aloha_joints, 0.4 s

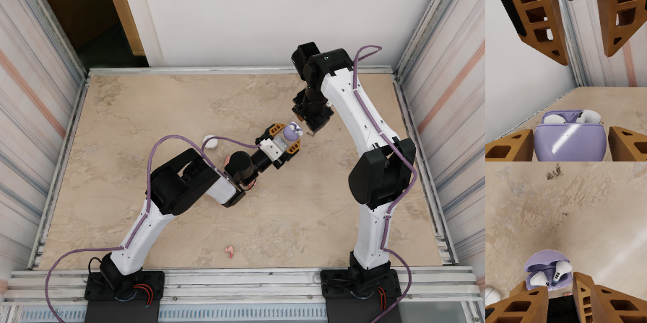R joints 19 115 118 -86 3 71, 385 -180 197, 14 -1 -99, -79 -61 -10, 27. L joints -49 138 66 83 1 14, 384 -137 139, 64 -75 20, -70 -67 -26, 49. Camera -167 -7 962, 49 0 -87, -1 -100 -1
[-0.851, 2.402, 1.148, 1.449, 0.012, 0.239, 0.53, 0.338, 2.013, 2.060, -1.496, 0.051, 1.243, 0.29]

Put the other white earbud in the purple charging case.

[-0.852, 2.399, 1.149, 1.452, 0.010, 0.244, 0.06, 0.337, 1.995, 2.069, -1.498, 0.061, 1.249, 0.30]
